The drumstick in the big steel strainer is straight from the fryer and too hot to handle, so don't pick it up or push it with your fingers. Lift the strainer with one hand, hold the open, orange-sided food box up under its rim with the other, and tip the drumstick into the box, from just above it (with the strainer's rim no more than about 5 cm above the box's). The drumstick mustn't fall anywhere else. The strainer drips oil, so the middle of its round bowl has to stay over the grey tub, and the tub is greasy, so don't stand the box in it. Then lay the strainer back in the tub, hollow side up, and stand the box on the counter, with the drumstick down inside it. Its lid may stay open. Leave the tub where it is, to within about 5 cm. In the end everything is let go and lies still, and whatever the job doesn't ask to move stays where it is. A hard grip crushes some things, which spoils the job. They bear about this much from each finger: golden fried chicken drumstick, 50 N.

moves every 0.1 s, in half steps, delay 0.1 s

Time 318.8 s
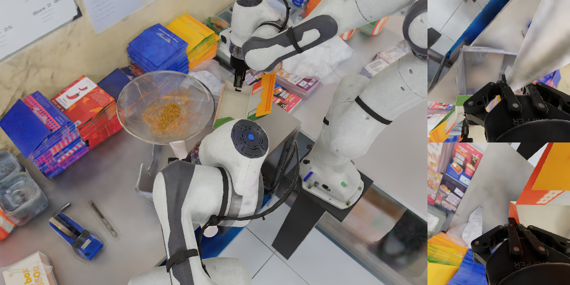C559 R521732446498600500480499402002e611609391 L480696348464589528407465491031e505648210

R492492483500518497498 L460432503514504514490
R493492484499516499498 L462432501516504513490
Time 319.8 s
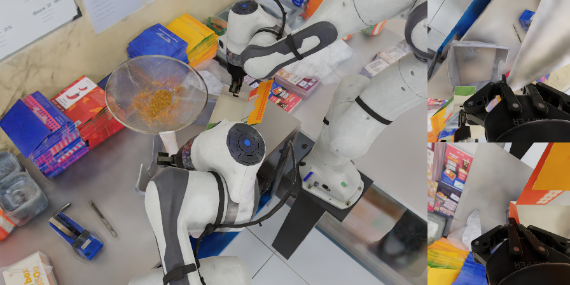C559 R519732441500600501471501404002e610609390 L474687349459584535409460491031e508654208

R497490497497508500498 L504504499
R499492499499506499498 L504508499
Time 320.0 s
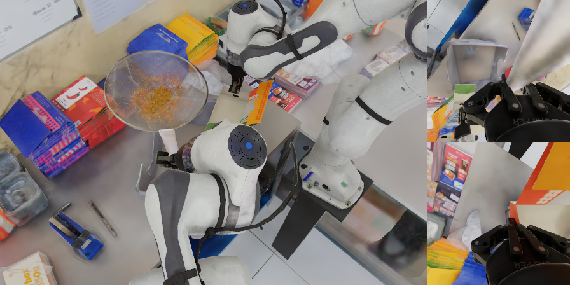C559 R519732441499600500470500405002e610609390 L474686349459584536409459490031e508656207

R500492500 L504508499
R499494501 L506508500
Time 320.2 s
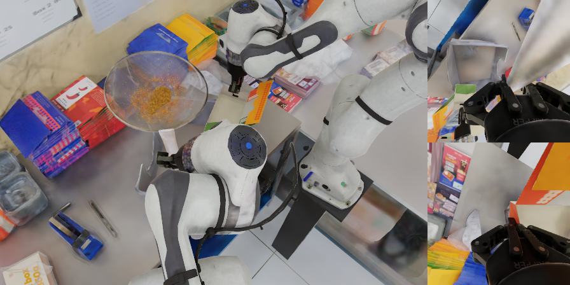C559 R519732441499600500468500405002e610609389 L474686349459584536409459490031e508656207

R497496503 L506506503
R497498503 L506504503
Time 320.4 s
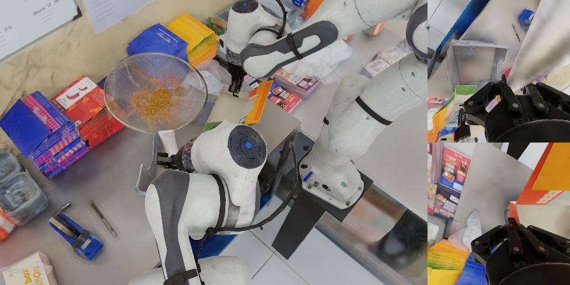C559 R519731441500600500467500405002e611609389 L474686348459584535409459490031e508656207

L507504504
L507504504
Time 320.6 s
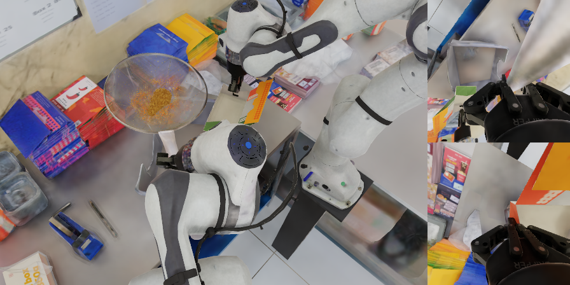C559 R519731441500600500467500405002e611609389 L474687348459584535409460491031e508655207

L507502504
L506500503
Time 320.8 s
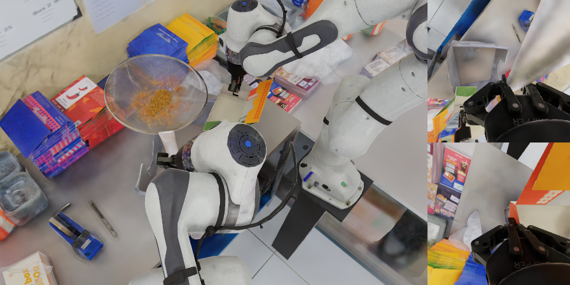C559 R519730441500600500467500405002e611609389 L474687348459585534409460491031e508655208

L504498501
L501498501
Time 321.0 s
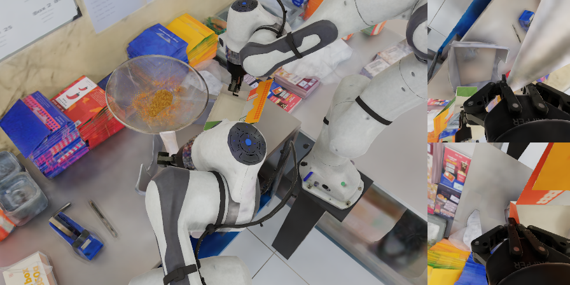C559 R519730441500600500467500405002e611609389 L475687349459585534409460492031e508654208

hold
hold
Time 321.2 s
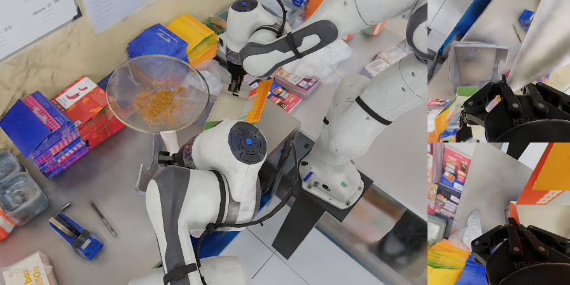C559 R519730441500600500467500405002e611609389 L475687349459585534409460492031e508653208

hold
hold
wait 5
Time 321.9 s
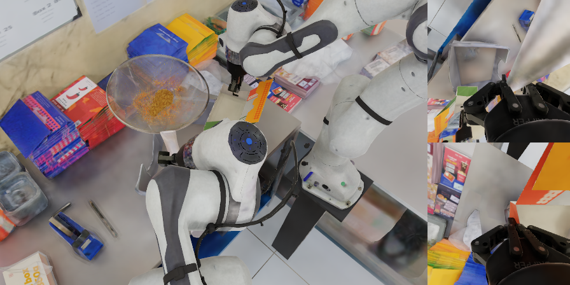C559 R519731441500600500467500405002e611609389 L475687349459585534409460492031e508653208

hold
hold
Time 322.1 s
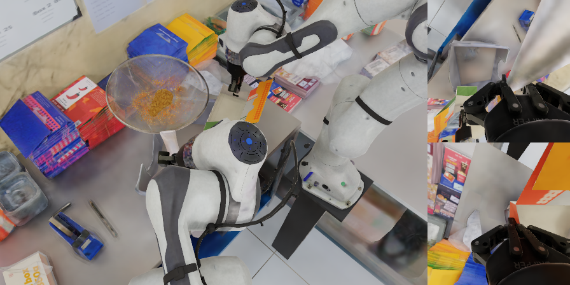C559 R519731441500600500467500405002e610609389 L475687349459585534409460491031e508653208

hold
hold
